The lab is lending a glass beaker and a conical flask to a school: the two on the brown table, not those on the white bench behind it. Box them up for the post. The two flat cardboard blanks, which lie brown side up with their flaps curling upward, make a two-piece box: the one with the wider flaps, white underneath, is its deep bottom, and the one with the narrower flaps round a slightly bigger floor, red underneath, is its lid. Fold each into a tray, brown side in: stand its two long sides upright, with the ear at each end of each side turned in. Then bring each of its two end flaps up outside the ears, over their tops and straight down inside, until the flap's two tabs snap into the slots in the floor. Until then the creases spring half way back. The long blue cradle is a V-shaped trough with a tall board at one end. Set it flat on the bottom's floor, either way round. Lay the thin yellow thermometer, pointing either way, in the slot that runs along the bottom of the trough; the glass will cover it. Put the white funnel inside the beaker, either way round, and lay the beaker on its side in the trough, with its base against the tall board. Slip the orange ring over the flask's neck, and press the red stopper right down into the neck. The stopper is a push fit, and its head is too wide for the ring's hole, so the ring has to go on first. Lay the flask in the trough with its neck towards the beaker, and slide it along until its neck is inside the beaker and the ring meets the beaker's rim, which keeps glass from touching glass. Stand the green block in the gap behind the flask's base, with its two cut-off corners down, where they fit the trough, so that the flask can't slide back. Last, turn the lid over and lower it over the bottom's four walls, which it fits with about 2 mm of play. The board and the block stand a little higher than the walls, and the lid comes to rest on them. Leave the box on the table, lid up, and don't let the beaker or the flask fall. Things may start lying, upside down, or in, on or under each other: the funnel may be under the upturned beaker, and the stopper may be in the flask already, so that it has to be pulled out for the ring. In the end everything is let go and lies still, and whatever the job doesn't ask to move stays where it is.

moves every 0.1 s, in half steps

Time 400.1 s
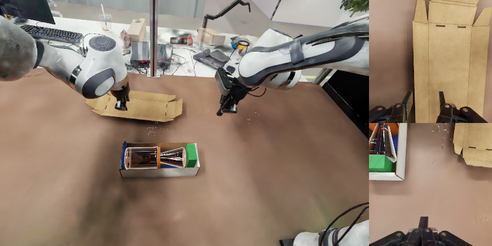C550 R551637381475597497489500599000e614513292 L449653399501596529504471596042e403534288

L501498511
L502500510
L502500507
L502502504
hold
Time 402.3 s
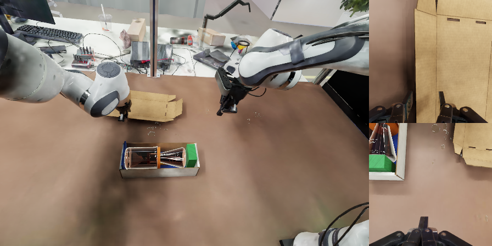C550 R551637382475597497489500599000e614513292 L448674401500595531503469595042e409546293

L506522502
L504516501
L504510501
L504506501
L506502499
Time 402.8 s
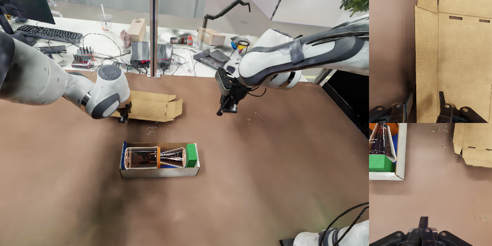C550 R551637382475597497489500599000e614513292 L448676401500595532503468595042e409547294

L506502499
L503502500
hold
L500502497498500499487
L501502493500502500487
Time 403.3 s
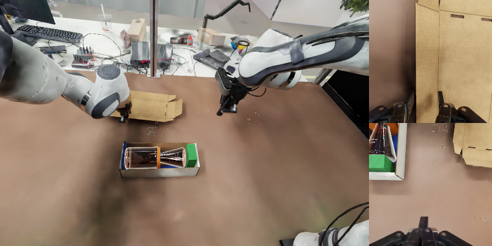C550 R551637382475597497489500599000e614513292 L449676401501595531502469595035e409547295

L502502491500502500476
L500504490500502500485
L498504490499502502486
L495504491500502503495
L492502491495500503494
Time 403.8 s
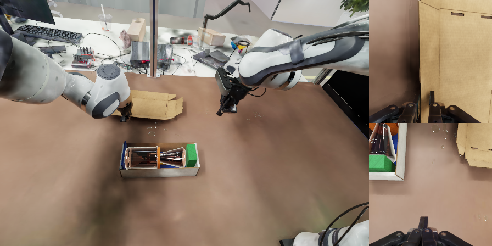C550 R551637382475597497489500599000e614513292 L450675402502595532502468595016e408547295

L491498492489500504495
L493492496486500504490
L491490498482502503492
L491494495476502504493
L492498494473502504495
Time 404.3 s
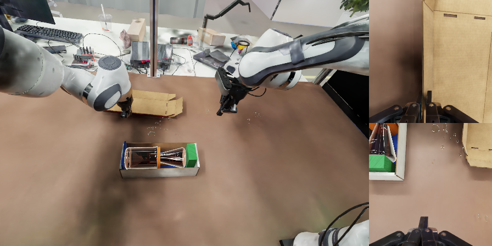C550 R551637382475597497489500599000e614513292 L449672404502596527501473596007e406548296

L492502494471502504495
L496504499471502504500
L499506504471504504500
L501508508472504503500
L501508508479504503500
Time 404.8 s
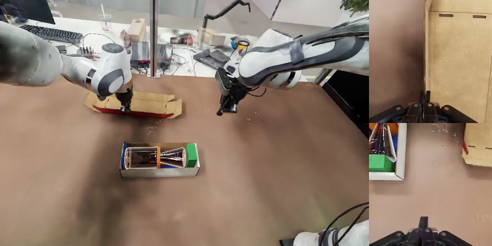C550 R551637382475597497489500599000e614513292 L449671405501599511501489599004e403551300

L503508513479504503500
L503506513479504503490
L503506513482504503496
L502506510487504503496
L503506505490502502496
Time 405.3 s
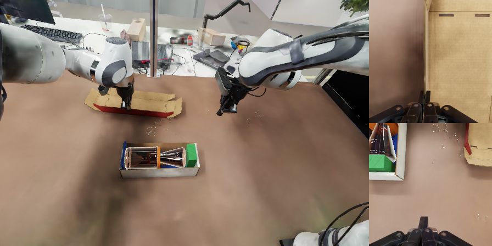C550 R551637382475597497489500599000e614513292 L448671407501600503501497600004e402558304

L503506500493502502496
L504506495495504503496
L502506494496504502496
L501506493496504502496
L499506492
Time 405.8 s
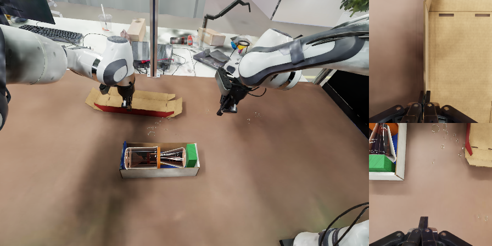C550 R551637382475597497489500599000e614513292 L449671408501600501502499600004e403560305

L499506492
L498506493
L498506493
L498506493
L498506493
R478522495 L499496492
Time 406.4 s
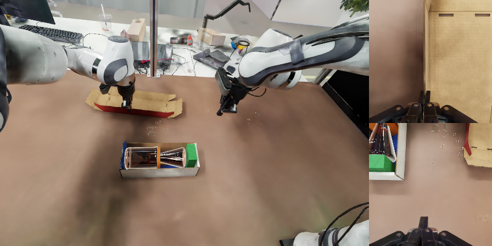C550 R551637382475597497489500599000e614513292 L449671408501600501503499600004e403560305

R458542491 L502486491
R456544490 L502486491
R452550489 L523486469499496502496
R451550490 L541484451499494502496
R448548494 L558484433500490500496
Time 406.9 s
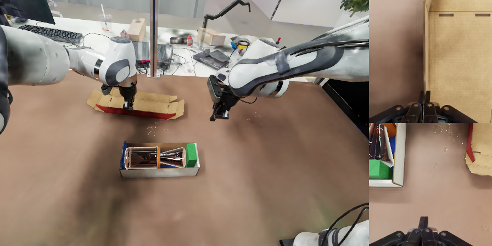C550 R544645379475597497489500599000e611515296 L453671405500600499503501600004e404560304

R444550493500500503500 L565484419502486501496
R440550494 L563484412502484501496
R439550496 L558484411502484501496
R452534502 L553484414504484501496
R466518506 L549484416504482501496
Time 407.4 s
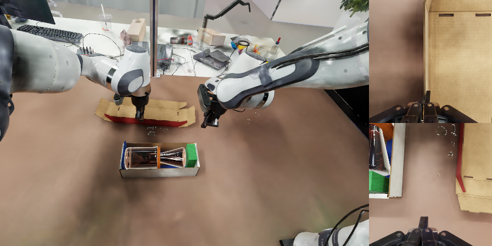C550 R537654376475597497489500599000e607519301 L467671392500600498499502600004e410556299

R478506511 L548484417504482501496
R485496511 L543486424506482499496
R487494510 L535486433506484499496
R488496508 L524488442506486499496
R489498504 L515488453506486499496
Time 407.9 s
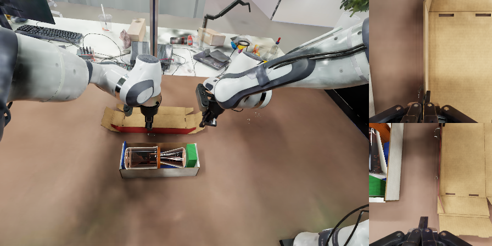C550 R535654378474597498489499599000e606520302 L478671380500600498493502600004e414553294

R493500502 L505488465506488499496
R496502499 L496498476506490499496
L490504484506492499496
L487510487506492499496
L487514487506492499496
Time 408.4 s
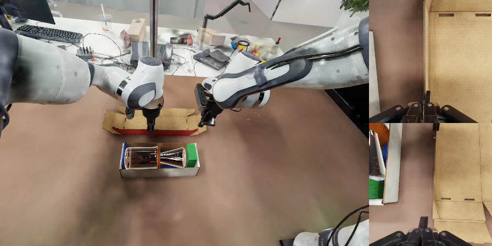C550 R534654378474597498489499599000e605520303 L479671378500600498492502600004e415552292

L487520487506492499496
R503498497 L487526487504492501496
L487530487504492501496
L487532487504492501496
L487532487504492501496
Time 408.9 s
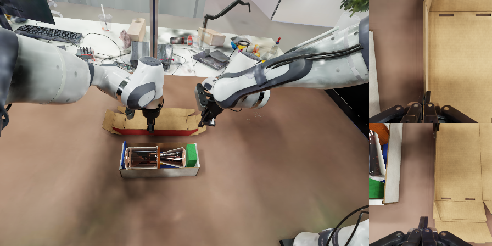C550 R534654378474597497489500599000e605520303 L479671378500600498492502600004e415552292

L487532487504492501496
L487532487504492501496
L487532487504492501496
L487532487504492501496
L487532487504492501496
L487532487504492501496
L487532487504492501496
R503520500 L487532487504492501496
R504544501500502500500 L487532487504492501496
R506568499500504500500 L487532487504492501496
R506586502 L487532487504492501496
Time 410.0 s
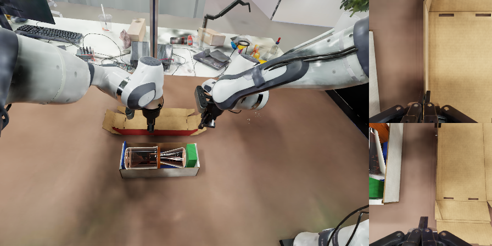C550 R535658377474597496490501599000e604522304 L479671378500600498492502600004e415552292

R506596505503506500500 L487532487504492501496
R506598505503506500500 L487532487504492501496
R502572507504506501500 L487532487504492501496
R499546507 L487532487504492501496
R490522525 L487532487504492501496
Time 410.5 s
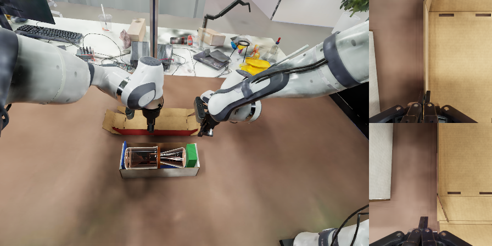C550 R536671377475597496492502600000e601527311 L479671378500600498492502600004e415552292

R484508541 L487532487504492501496
R475504555 L487532487504492501496
R472508560 L487532487504492501496
R464514553 L487532487504492501496
R456518547 L487532487504492501496
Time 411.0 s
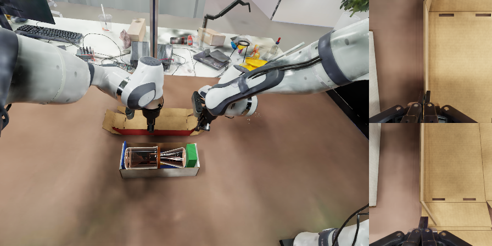C550 R532669384473596498492500600000e600529313 L479671378500600498492502600004e415552292

R465518533 L487532487504492501496
R475518524 L487532487504492501496
R500486510 L487532487504492501496
R520454501 L487532487504492501496
R528454529 L487532487504492501496
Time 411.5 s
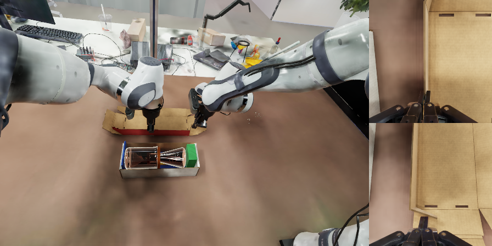C550 R530668387473596498492500600000e600531314 L479671378500600498492502600004e415552292

R533460554 L487532487504492501496
R533476566 L487532487504492501496
R532494581 L487532487504492501496
R527508590 L487532487504492501496
R522520599 L487532487504492501496
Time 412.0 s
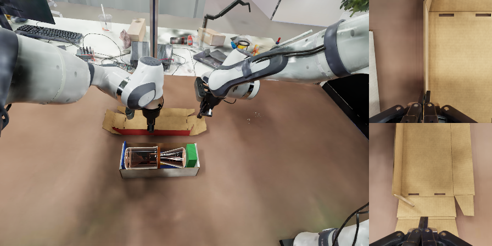C550 R535661399473596498493500600000e602531316 L479671378500600498492502600004e415552292

R519528606 L487532487504492501496
R516530609 L487532487504492501496
R515530611 L487532487504492501496
R508528584 L487532487504492501496
R502524557 L487532487504492501496
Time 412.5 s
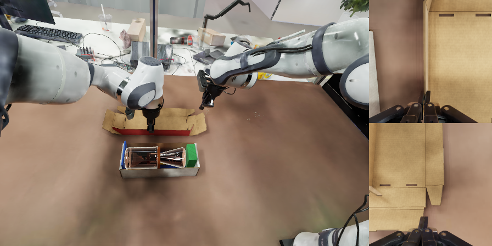C550 R539663415473596498493500600000e602539323 L479671378500600498492502600004e415552292

R494540532 L487532487504492501496
R492554516 L487532487504492501496
R491568511 L487532487504492501496
R488576511 L487532487504492501496
R487560515 L487532487504492501496
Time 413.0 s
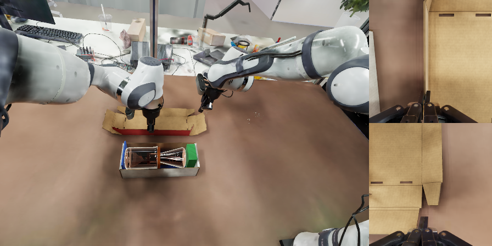C550 R539671415474596496493502600000e601544327 L479671378500600498492502600004e415552292

R486542517 L487532487504492501496
R474520515 L487532487504492501496
R464508512 L487532487504492501496
R459494505 L487532487504492501496
R460486498 L487532487504492501496
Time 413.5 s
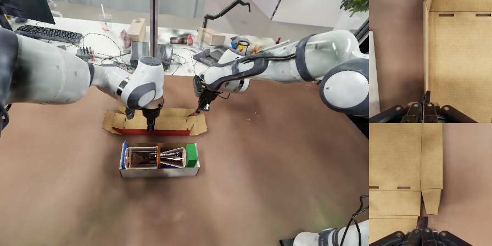C550 R535672415473596496491501600000e600547327 L479671378500600498492502600004e415552292

R460480492 L487532487504492501496
R461476488 L487532487504492501496
R471480491 L487532487504492501496
R484486494 L487532487504492501496
R507496501 L487532487504492501496
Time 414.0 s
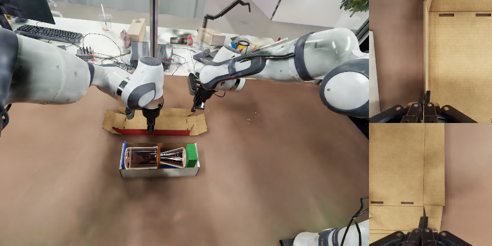C550 R529669414473596497491500600000e598546326 L479671378500600498492502600004e415552292

R527502505 L487532487504492501496
R527508530 L487532487504492501496
R524512549 L487532487504492501496
R516514560 L487532487504492501496
R506518565 L487532487504492501496
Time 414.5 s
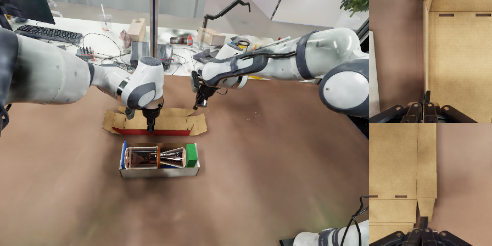C550 R532668419473596498492500600000e599547327 L479671378500600498492502600004e415552292

R501524558 L487532487504492501496
R491530542 L487532487504492501496
R486534530 L487532487504492501496
R483534520 L487532487504492501496
R482532516 L487532487504492501496
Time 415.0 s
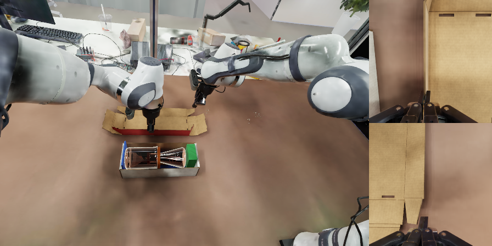C550 R531670423473596498492500600000e598553330 L479671378500600498492502600004e415552292

R479530513 L487532487504492501496
R480528512 L487532487504492501496
R480526512 L487532487504492501496
R487522513 L487532487504492501496
R493520512 L487532487504492501496
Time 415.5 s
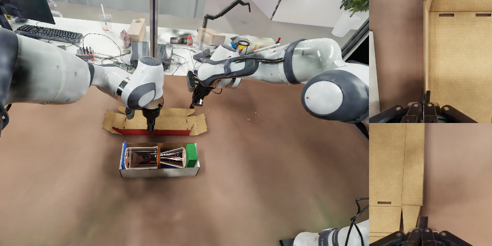C550 R528672424473596497491500600000e597555331 L479671378500600498492502600004e415552292

R495516512 L487532487504492501496
R497514510 L487532487504492501496
R498514509 L487532487504492501496
R498514509 L487532487504492501496
R496514507 L487532487504492501496
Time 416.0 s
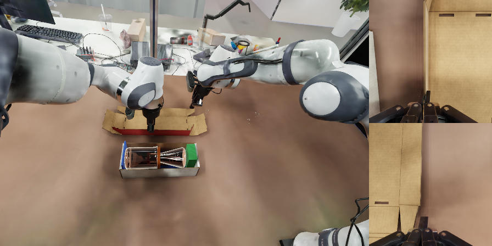C550 R528674424474597498492500600000e596557331 L479671378500600498492502600004e415552292

R495510506 L487532487504492501496
R496506505 L487532487504492501496
L487532487504492501496
L487532487504492501496
R500496500 L487532487504492501496
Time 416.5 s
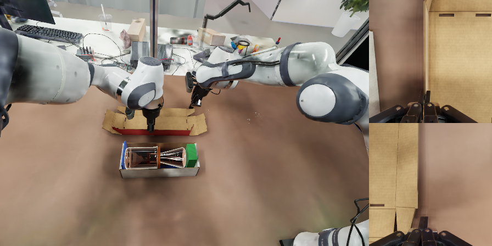C550 R527675425474597498493500600000e596558332 L479671378500600498492502600004e415552292

R501496498 L487532487504492501496
R503498497 L487532487504492501496
R504498498 L487532487504492501496
R504498498 L487532487504492501496
R503498497 L487532487504492501496
R503498497 L487532487504492501496
R501498496 L487532487504492501496
R501498496 L487532487504492501496
R503498497 L487532487504492501496
R503498497 L487532487504492501496
R503498497 L487532487504492501496
R503498497 L487532487504492501496
R503498497 L487532487504492501496
R503498497 L487532487504492501496
R503498497 L487532487504492501496
L487532487504492501496
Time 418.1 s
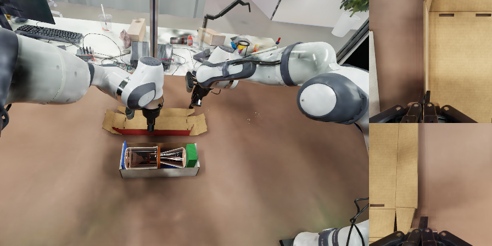C550 R527675425474597498493500600000e596558332 L479671378500600498492502600004e415552292

L487532487504492501496
L487532487504492501496
L487532487504492501496
L487532487504492501496
L487532487504492501496
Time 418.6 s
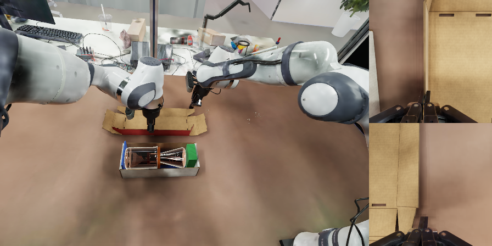C550 R528674425474597498493500600000e596557332 L479671378500600498492502600004e415552292

L487532487504492501496
R501502486 L487532487504492501496
R503502468 L487532487504492501496
R503500456 L487532487504492501496
R502496444 L487532487504492501496
R503496430 L487532487504492501496
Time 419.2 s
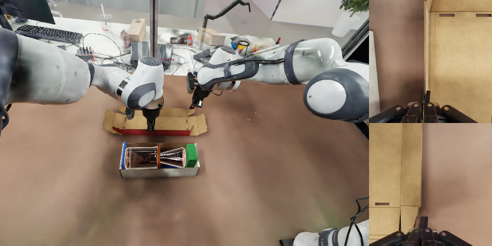C550 R528673422474597501493498600000e597554330 L480671378500600498492502600004e415552292

R502498419 L486532489504492501496
R500504428493498499500 L486532489504492501496
R500512438493498499500 L486532489504492501496
R497508479 L486532489504492501496
R495500512 L486532489504492501496
